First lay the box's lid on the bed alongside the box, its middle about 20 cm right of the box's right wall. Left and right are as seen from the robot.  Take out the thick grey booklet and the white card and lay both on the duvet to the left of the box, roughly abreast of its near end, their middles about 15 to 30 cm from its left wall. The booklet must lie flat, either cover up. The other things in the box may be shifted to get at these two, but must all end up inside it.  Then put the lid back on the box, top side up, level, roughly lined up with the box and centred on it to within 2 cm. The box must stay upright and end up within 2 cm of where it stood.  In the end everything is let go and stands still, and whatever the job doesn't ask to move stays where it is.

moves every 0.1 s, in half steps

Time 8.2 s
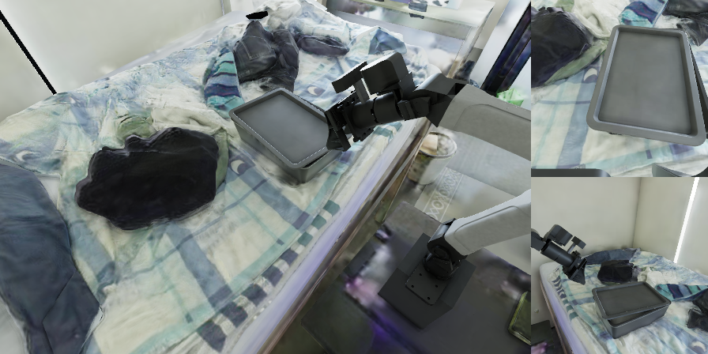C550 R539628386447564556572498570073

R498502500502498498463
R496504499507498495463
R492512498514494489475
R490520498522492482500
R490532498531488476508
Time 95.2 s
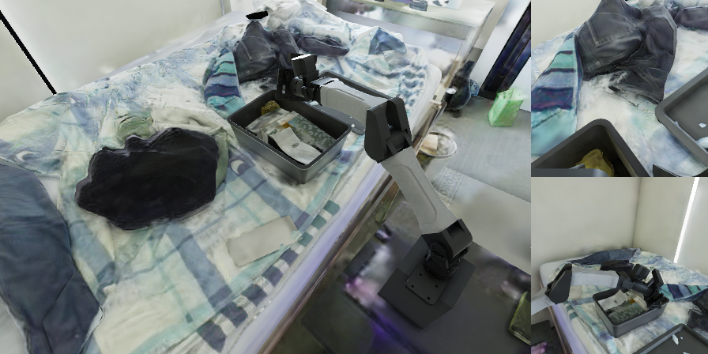C550 R511658481472542586595522520074

R504418489507498504500
R504412489509498506500
R492416480505498507500
R479418471502496511500
R466426465499494514500
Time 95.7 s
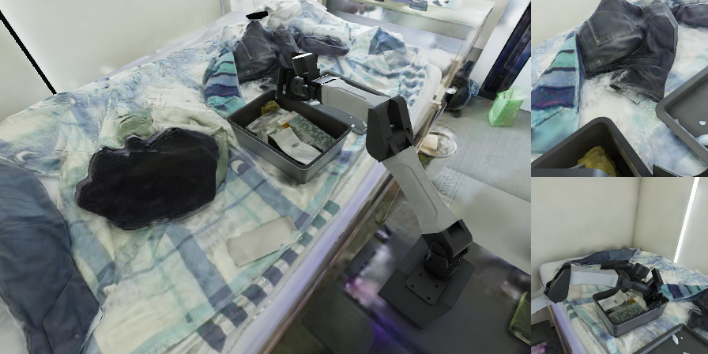C550 R511657480471543586595524520074

R454430454495492515500
R454438456495492515500
R455446458495492513500
R457462461493492513500
R456478463491492513500
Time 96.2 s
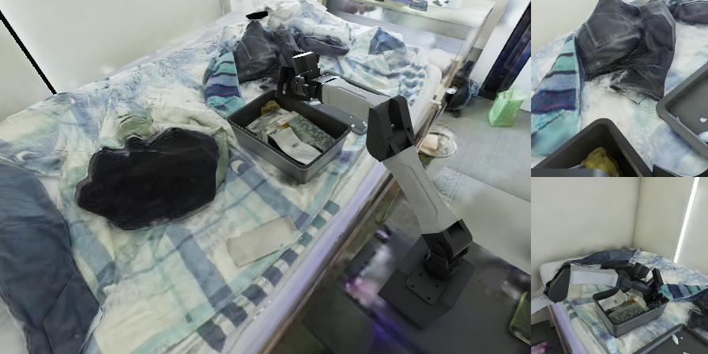C550 R511656480472543586595527518074

R456494465490490510500
R458508465490490508500
R458518467488490508500
R458518467488490508500
R458526467487490506500
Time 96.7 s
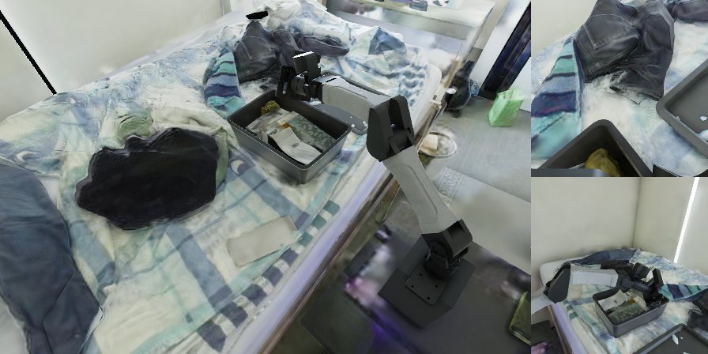C550 R511656480472543586594530516074

R458534467487488506500
R458538467487488504500
R458544467485488503500
R457550469485488503500
R459556469483488503500
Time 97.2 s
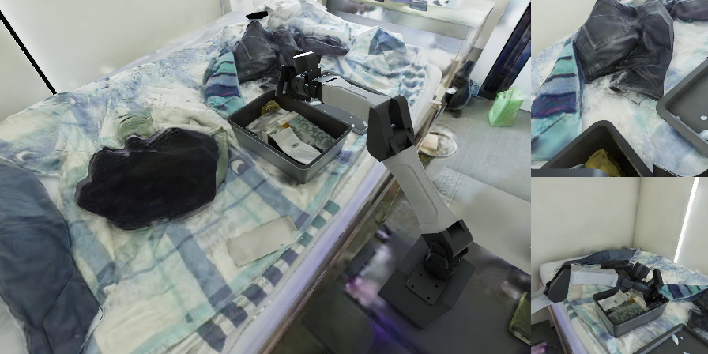C550 R511656480472543586594531516074

R459558469483488503500
R460558468484488501500
R460558464484488501500
R462556464484488501500
R462558464484488499500
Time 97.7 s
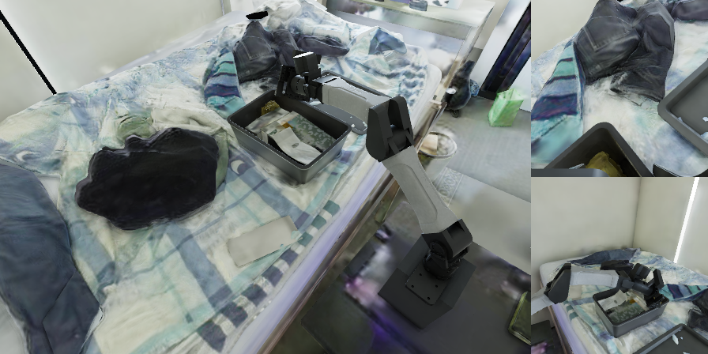C550 R511656481471542586593532516074

R462558464482488498500
R462558464482488498500
R462556464484488499500
R465556462482488498500
R465556460482488498500
R465556460482488498500
R465556462482488498500
R467556463482488498500
R467556463482488498500
R467556463482488498500
R467556463482488498500
R465556462482488498500
R500500500500500500500
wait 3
R501490496500498498500
R501478494503496496500
R506460491505494495500
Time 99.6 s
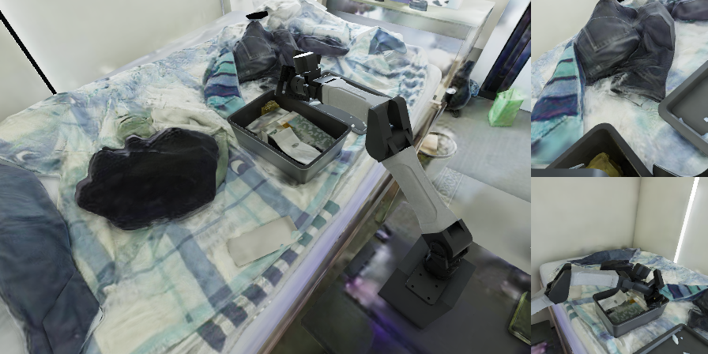C550 R511656481471542586593533515074

R509444487507492493500
R504430480507490493500
R501416474507490495500
R501418476505492497500
R503418476505494497500
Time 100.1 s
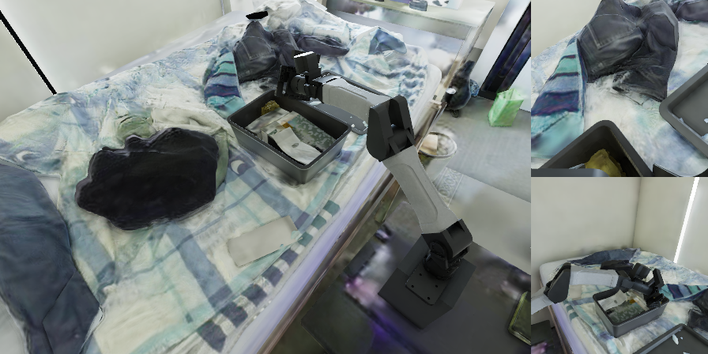C550 R511656480469542585594530519074

R502420480506496499500
R502420482506496499500
R502420482508496500500
R501420484508496500500
R501424486508498502500
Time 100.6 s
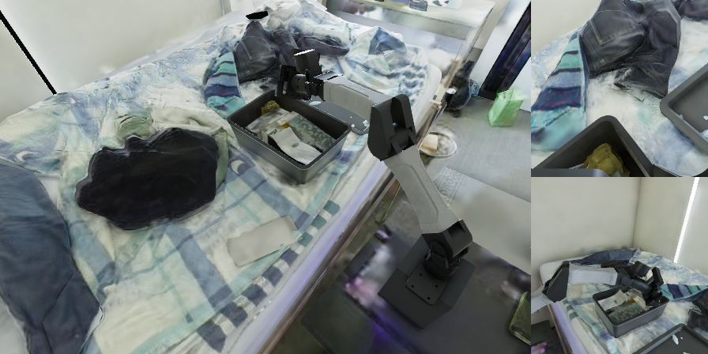C550 R510654476467545583593529521074

R501432496512500502500
R515440517516506503500
R530452533516510503500
R535470538514512503500
R530484534510510502500
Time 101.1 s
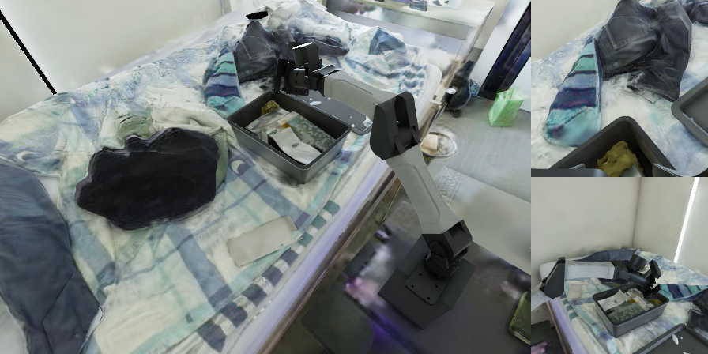C550 R508647475465543583592530524074

R516490524508508500500
R500494510
R491498502
R488500498
R488502498
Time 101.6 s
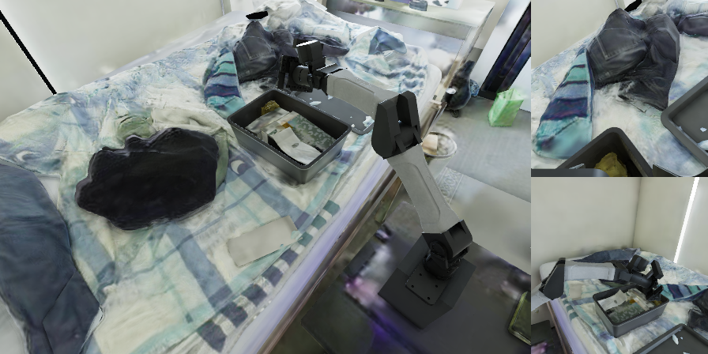C550 R511646478468540586593529521074

R491504496
R494504499
R498504500
R502506502
R502512500
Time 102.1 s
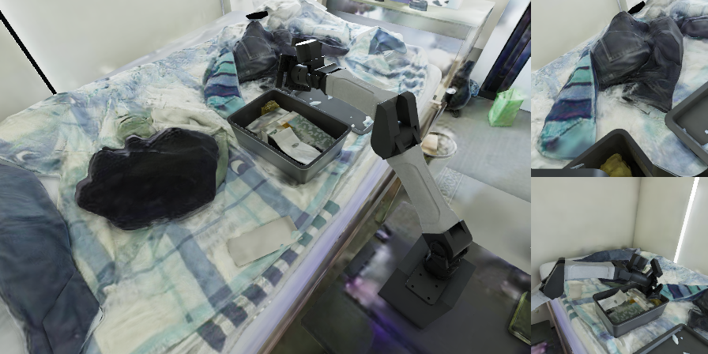C550 R510644477467539586593530522074

R502514500
R502514500
R495518495494498501500
R488520489493498503500
R481528484489498504500
R475534481489498506500
R472538478487496506500
R475538481487496504500
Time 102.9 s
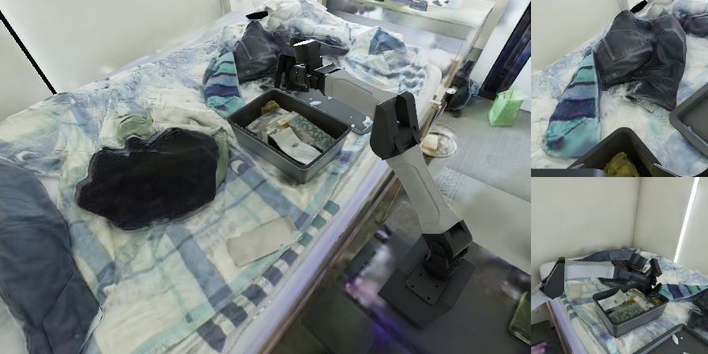C550 R508644476466539586592532522074

R482544486487498502500
R488548489487500502500
R489548492487500502500
R489544492489500502500
R489542492489500502500
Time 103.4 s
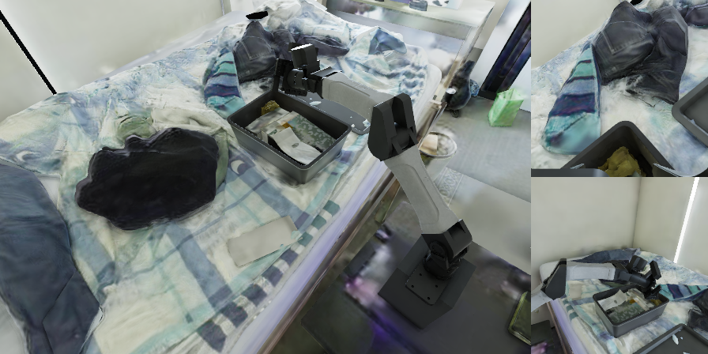C550 R506648476466541585592533521074

R489536492491498502500
R489530492491498502500
R491528492491498502500
R491528492492498500500
R491526492492498500500
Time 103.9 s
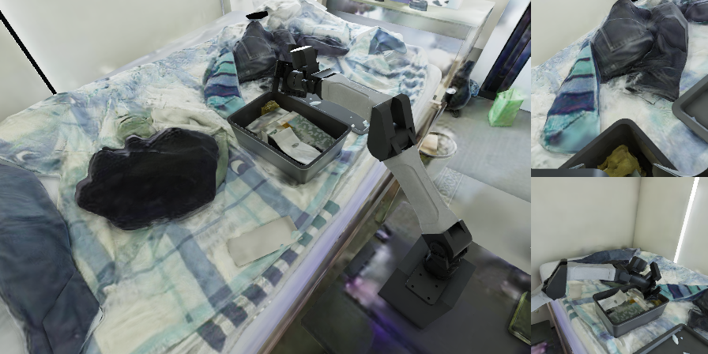C550 R506650476466542584592533520074

R493522493494498501500
R493514493
R497504495
R499502496
hold
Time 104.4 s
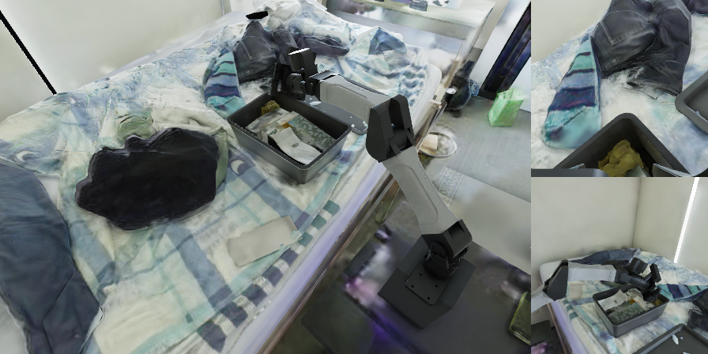C550 R505652475465544583592535520074

R502504498
R502504498
hold
R502496500
R502492502
R502490502
R502490502
R502504502500500500500
R501516504498502500500
R501532506
R501542506496502499500
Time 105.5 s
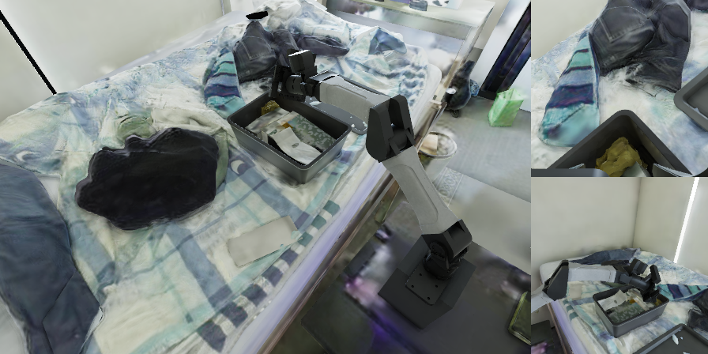C550 R505654474465545582592534520074

R501550506494502499500
R500546508
R500546508
R498540508
R498536508498502502500
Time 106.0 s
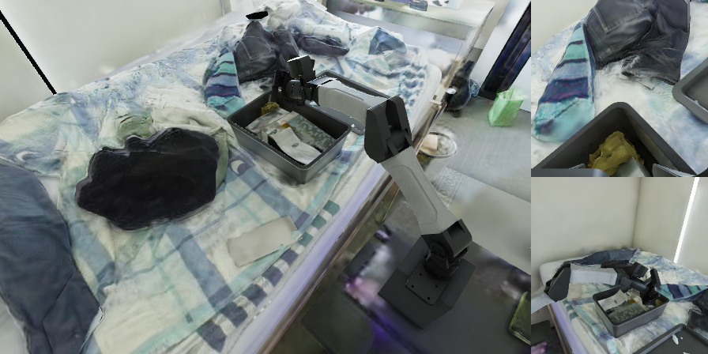C550 R505659474466547581592534519074

R498536510
R500540510496502501500
R500544508
R501538506
R499524506
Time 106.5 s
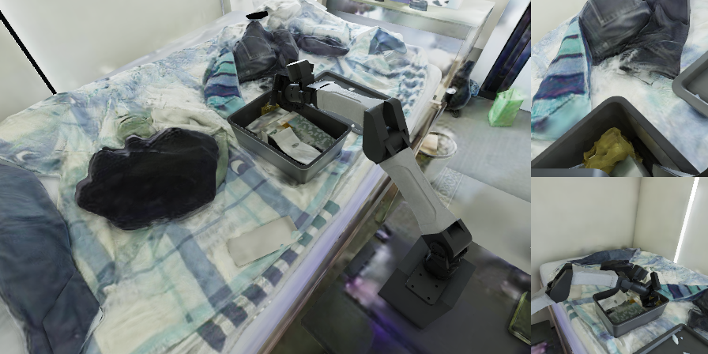C550 R505663474466549581592534518074

R499514506
R499514506
R499512506
R499512506
R499514506
R497512504
R499506504
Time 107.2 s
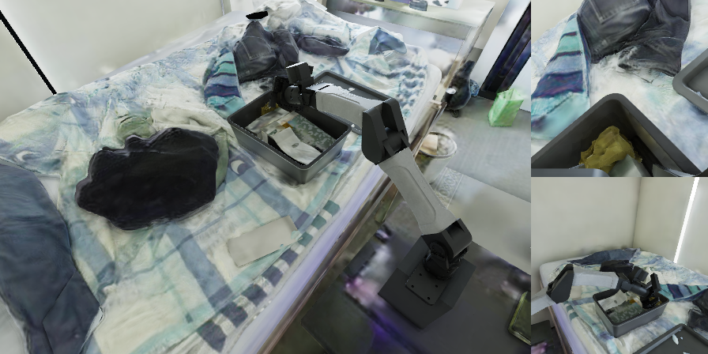C550 R504665475466549581592535518074

hold
hold
hold
hold
R502496500
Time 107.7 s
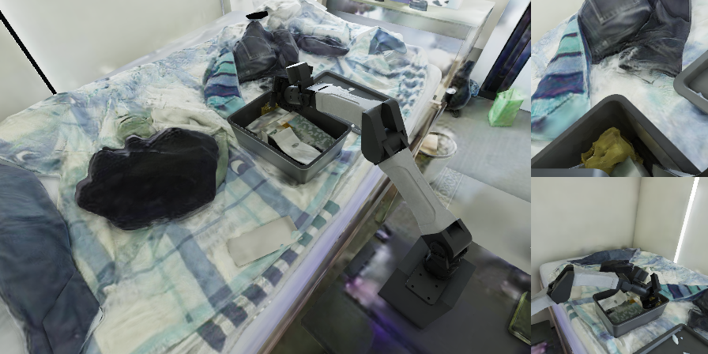C550 R504665475466548581592535518074

R502496498
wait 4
R506498501
R507498504
R511498506
R513496509
R513496509
R512496511
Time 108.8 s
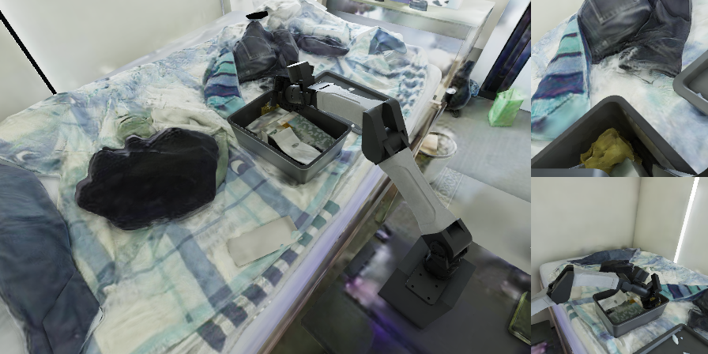C550 R505664475465549580592536518074

R512498513
R514498513
R514502513
R516506513
R518506514502504498500
R517506516
R519506518504504499500
R521506518505504497500
R523506519505504497500
R522506521504504499500
R524506521504504499500
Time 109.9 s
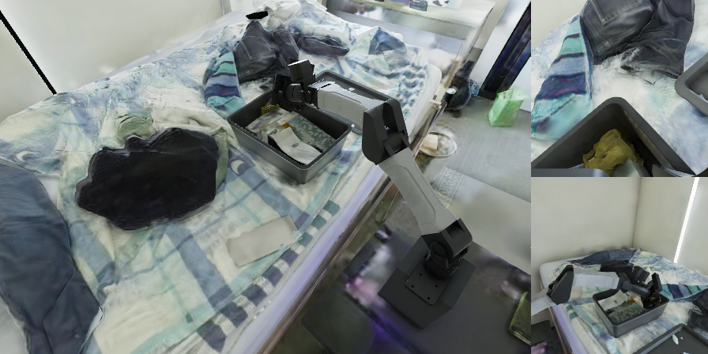C550 R504663475464549579591537519074

R524506523504506499500
R526506523505506497500
R527506526507506497500
R529506526507506497500
R529506528507506497500
R531506529507508497500
R533506531507508497500
R533506531507508497500
R535506531507508497500
R536506534507508497500
R538506534509508498500
R536506534509508498500
R538506534509510498500
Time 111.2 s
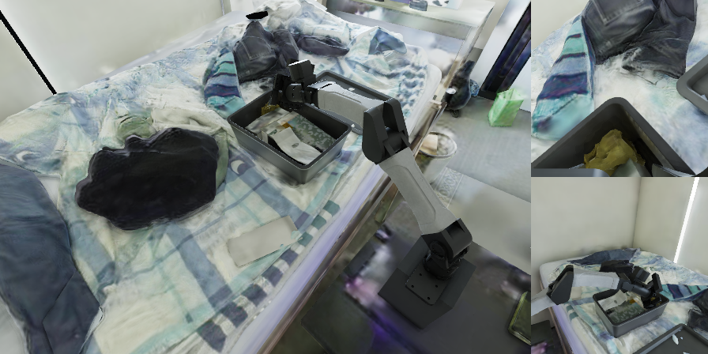C550 R504663476462548579590538520074

R538506534507510497500
R538506534507510497500
R538506532507510497500
R538506532507510497500
R537506532507510497500
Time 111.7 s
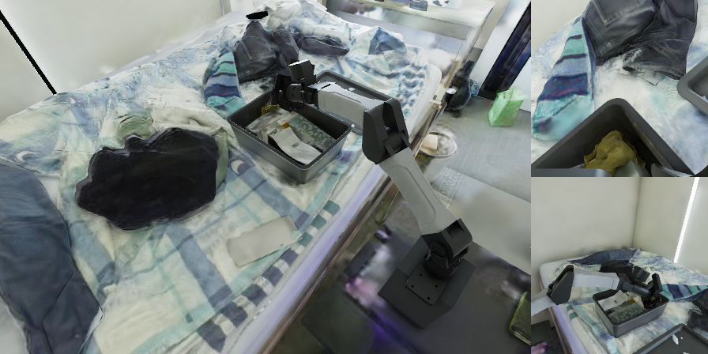C550 R504663476462547579590538520073

R535506527505508497500
R535506527505508497500
R535506527505508497500
R535506527505510497500
R535506527505510497500
R535506527505510497500
R535506527505510497500
R535506527505510497500
R535506527505510495500
R535506527505510497500
R500500500500500500500
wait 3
R505500505
R509500508
R512500511
R516500513
R514500513
R516500513
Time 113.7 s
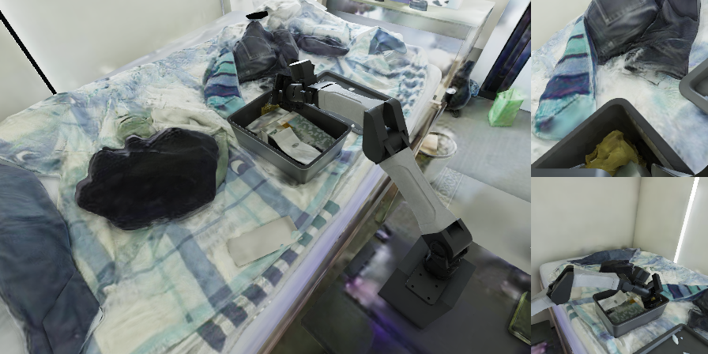C550 R504663476461547579590539522072

R516502513
R516502513
R516502513
R516502513
R516502513
R516502513
R516500513
R516500513
R516500513
R516502513
R516502513
R516500513
R516502513
R516502513
R516502513
R516500513
R516502513
R516500513
R516502513
R516502513
R516502513
R516502513
R516502513
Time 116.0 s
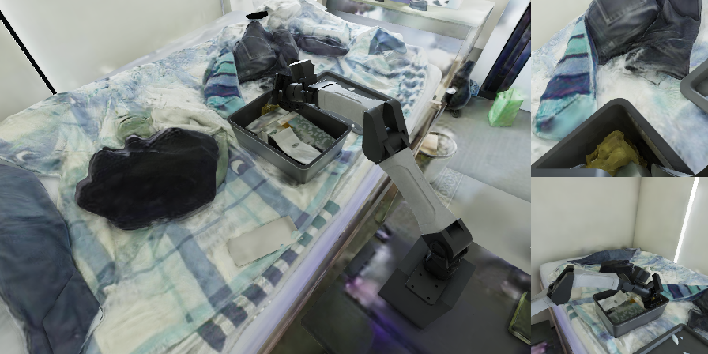C550 R504663476460547579589539522072

R516502513
R516502513
R516502511
R516502511
R516502511
R516502511
R518502514
R518502514
R516502513
R516502511
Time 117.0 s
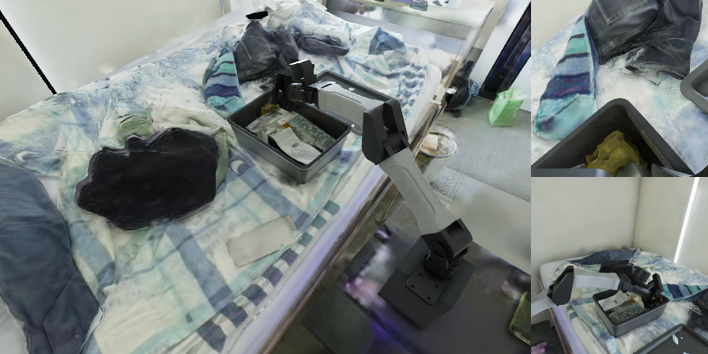C550 R504663476460548578589539522072

R518502512
R518502512
R516502511
R518502512
R518502512
R516502511
R518502512
R518502512
R516502511
R526502522
R535502529
R544502537
R551502543503506496500
R551504541503508496500
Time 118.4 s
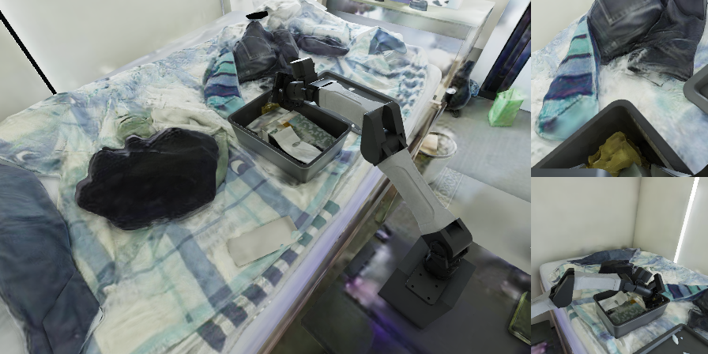C550 R504662478458547577588541524072

R550506536503508495500
R546510527502508492500
R539510520502508492500
R534512515500508492500
R532514514500508492500
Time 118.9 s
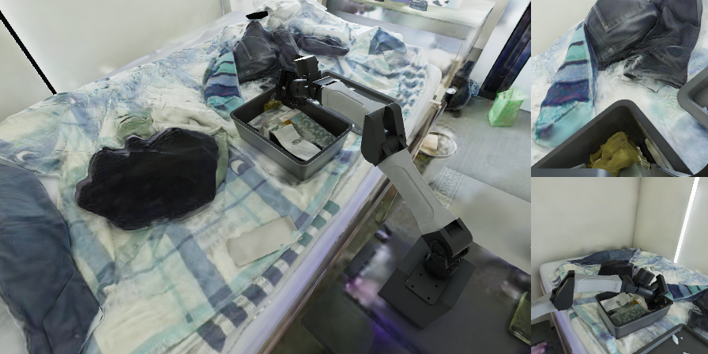C550 R506662480458546578588542523072

R532512514500508492500
R530512512500508492500
R528512512500508492500
R523512507500508492500
R520512502500508492500
R515512499500508492500
R511512494500508492500
R508512489500508492500
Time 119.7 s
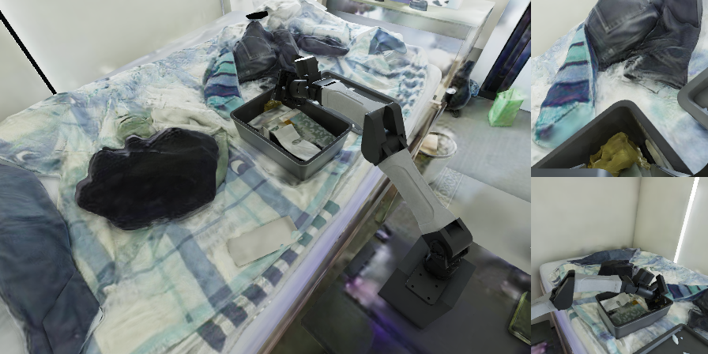C550 R506662480458545579588541524072

R507512487498508491500
R507512487496506491500
R509512487496506491500
R507512485496506491500
R507512485496506491500
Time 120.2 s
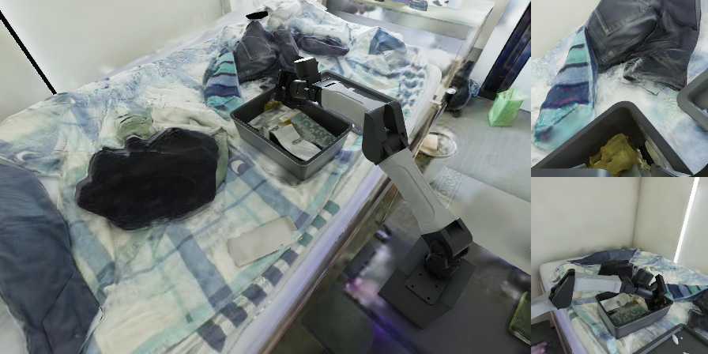C550 R506662481458544580588541524072

R507512485494506491500
R507512485494504491500
R507512485493504493500
R507512485493504493500
R507512485493504493500
R507512485494504491500
R507512485494504491500
R507512485493504493500
R507512485493504493500
R502514482493502493500
R496514481495498493500
R490516478495494493500
R487520475495488493500
R485518475495488495500
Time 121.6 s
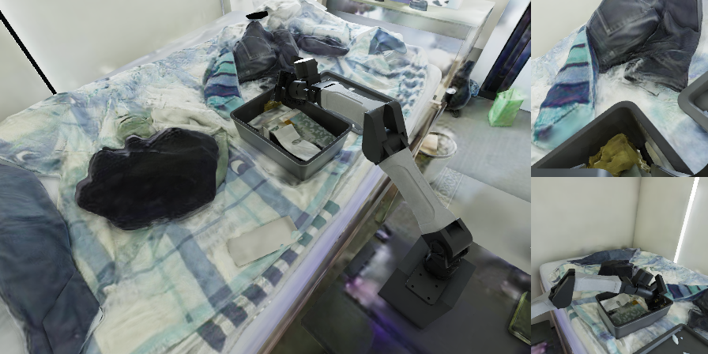C550 R506662481458543580588540525071

R487524473493482495500
R489528471491478496500
R489526471491480496500
R491526474491484496500
R493526476491488496500
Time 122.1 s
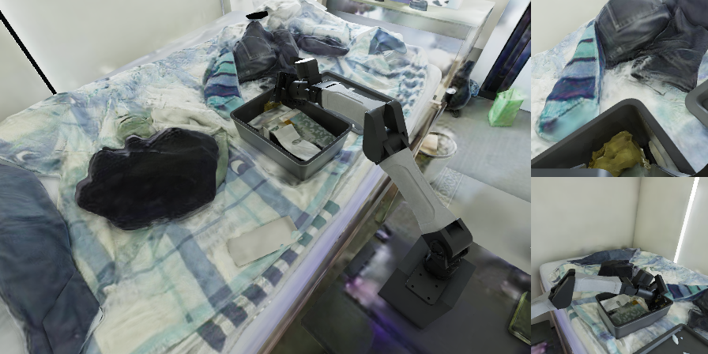C550 R505663480453543577587539531071

R494526476491490496500
R494526478491492496500
R494526478491492496500
R494526478491492496500
R494526478491492496500
R494526478491494496500
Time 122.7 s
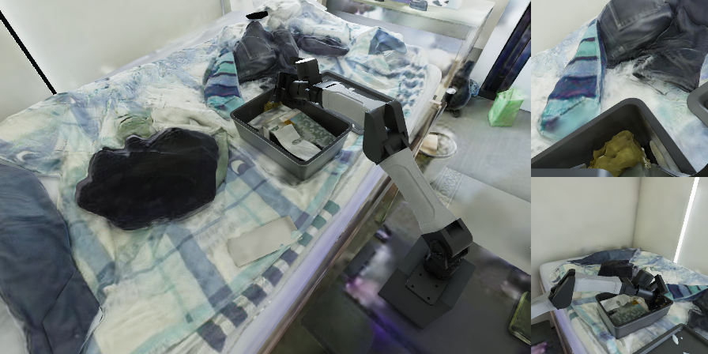C550 R505663480452543577586539532071

R494526478491494496500
R496526479491494496500
R496526479491494496500
R494526478491494496500
R496526479491494496500
R490520478491498496500
R485514475493500496500
R483510474493504496500
R481508474493506496500
R481508474492504498500
R483508474492502498500
R486508477492502498500
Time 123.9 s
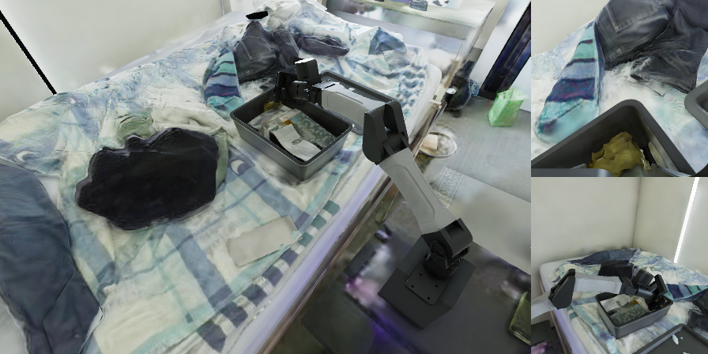C550 R505663480454542578587539531071

R490508480492500498500
R493510482492500498500
R491510482492500498500
R491510482492500498500
R491510482492500498500
R491510482492500498500
R491510482492500498500
R491510482492500498500
R493510482492500498500
R493508482494500499500
R493508482494500499500
R493510482492500498500
R493506486494498499500
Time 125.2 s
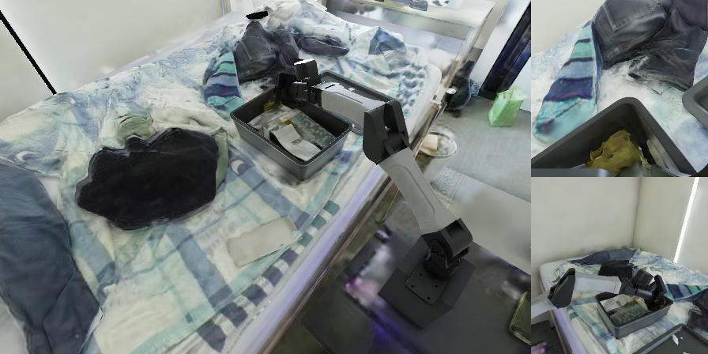C550 R505663480455543578588538529071

R492504488
R492500490
R491498492
R491496494
R491494494
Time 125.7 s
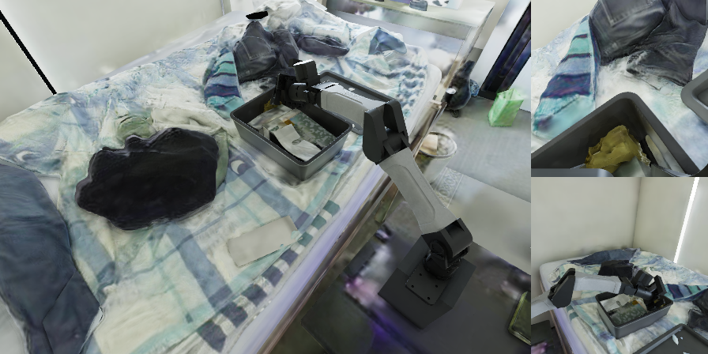C550 R505665479456545578588538528071

R491494494
R491492496
R493494496
R493494496
R493494496
R495494497
R494494499
R494494499
R494494499
R494494499
R494494499
R494494499
R496494499
R496494499
R496494499
R496494499
R496494499
R498494500
R498494502
R500496502
R500496502
R500496502
R498496502
R498496502
R498500500500498500500
R498504498500496500500
R499510496498492500500
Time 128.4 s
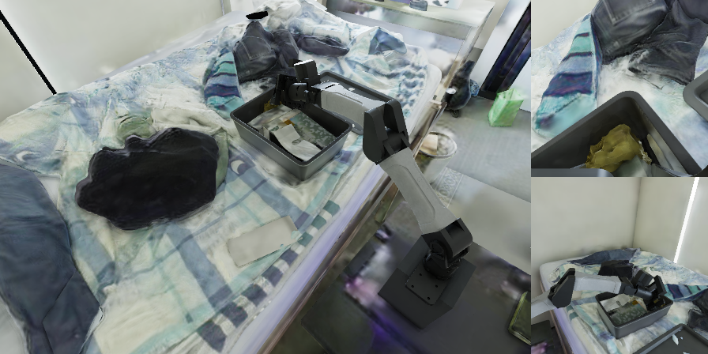C550 R505665478454545576587539529071

R497514493498490498500
R499514496498492498500
R500514498498494498500
R500514498
R500514498
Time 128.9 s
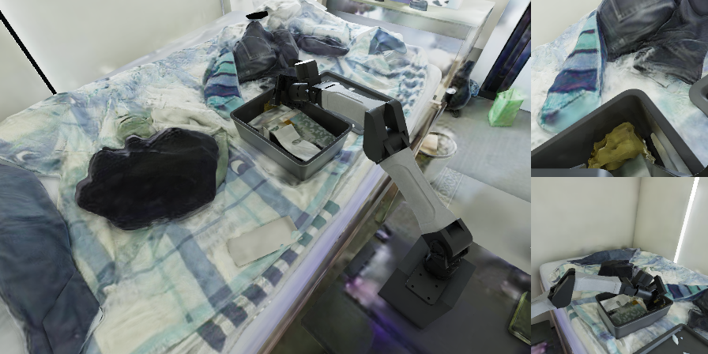C550 R504664477451545575586540532071

R500514498
R500514498
R500514498
R500514500
R502512500
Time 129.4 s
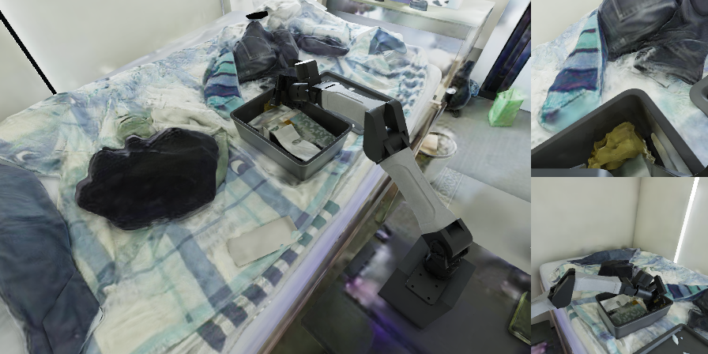C550 R504665477451545574586539533072

R502512500
R500512500
R500512500
R500512500
R502512500
R500510500
R500510500
R500510500
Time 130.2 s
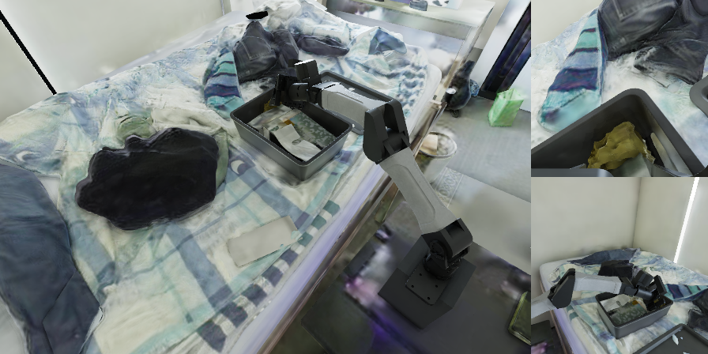C550 R504665477451545574586539533072

R502510500
R502510500
R502510500
R500510500
R499508496498494498500
R496506489498488498500
R495506483498482500500
R492504478496476499500
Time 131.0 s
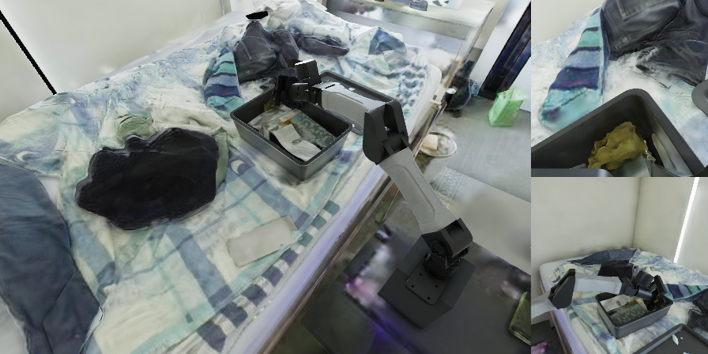C550 R504665477450545574586538535072

R492504478496478499500
R492502478496480501500
R494502480496484501500
R494502480495486503500
R493502482493488503500
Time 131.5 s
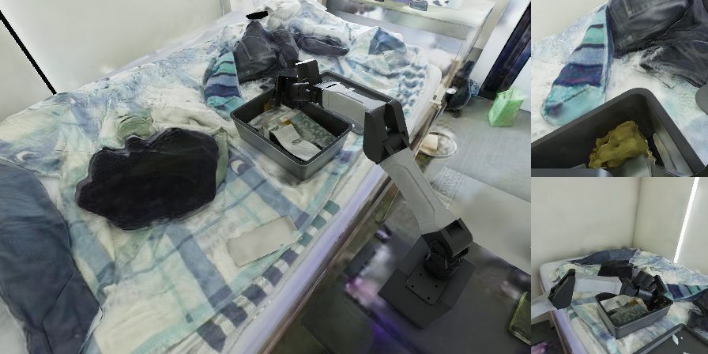C550 R504665477447545572584537539072

R493504482493488503500
R493502482493488503500
R493502482493488503500
R493502482493488503500
R493504482493490503500
R493502482493490503500
R493504482493490503500
R493502482493490503500
R493504482493490503500
R493502486495494503500
R492500488495500503500
R492500488495500503500
R494500489
R498500491
R498500491
R498500491
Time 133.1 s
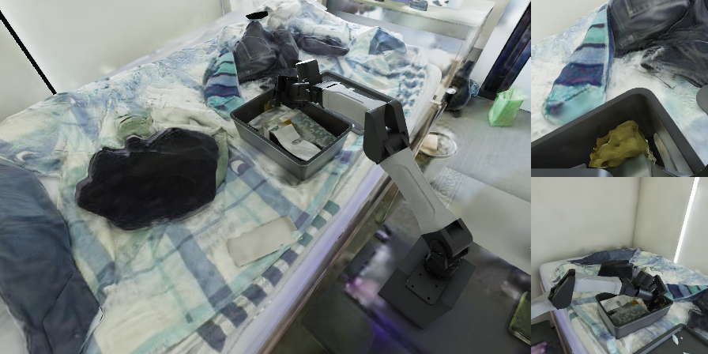C550 R504665477446545571584537540072

R498500491
R498500491
R500500492493500503500
R500500492494500501500
R500502492
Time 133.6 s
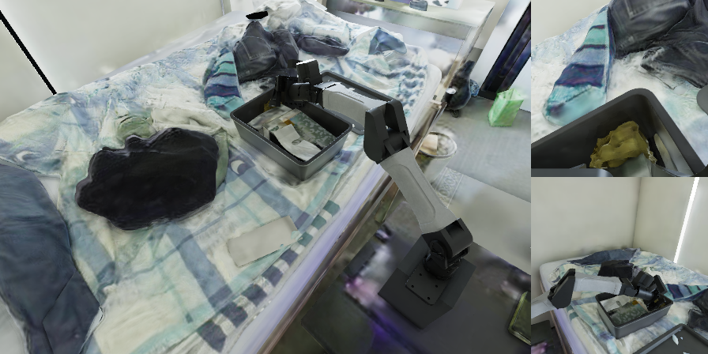C550 R504665477446545572584537540072

R500502492
R500502492
R500502492
R498496489496496499500
R495492485498492498500
R495492485499492496500
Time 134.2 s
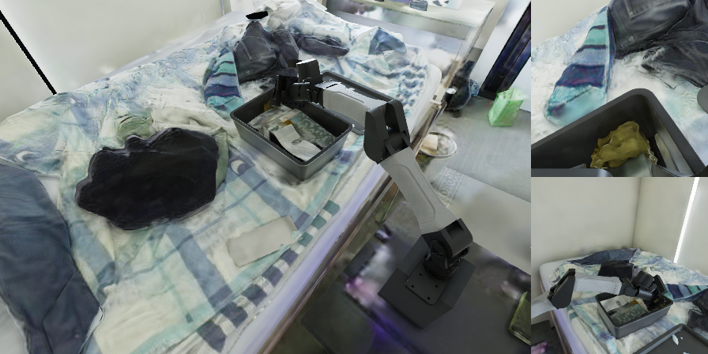C550 R504664476446545571584538540072

R495494485499492496500
R494494487499492496500
R494494487499494496500
R494494487499494496500
R494494489501494496500
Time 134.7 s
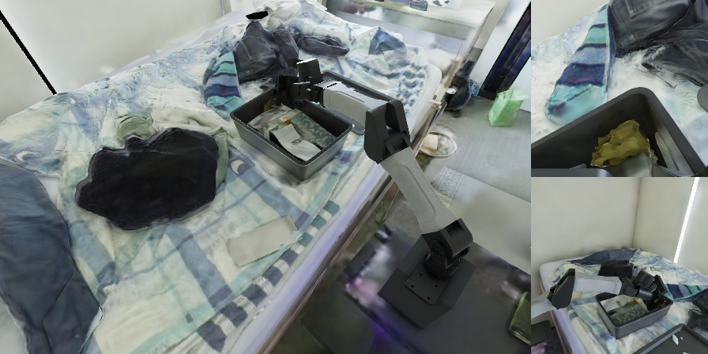C550 R504664476446545571583538540072

R494494489501494496500
R494494491
R491494492
R493492493
R493494495
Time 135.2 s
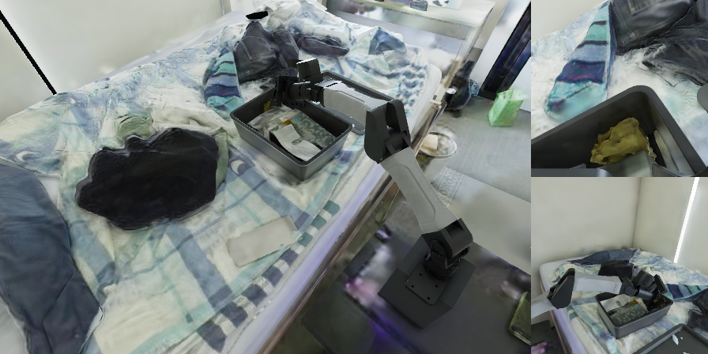C550 R504664475445546570584537541072

R493494495
R493494495
R493494495
R493492495
R493494495
R495494497
R494494499
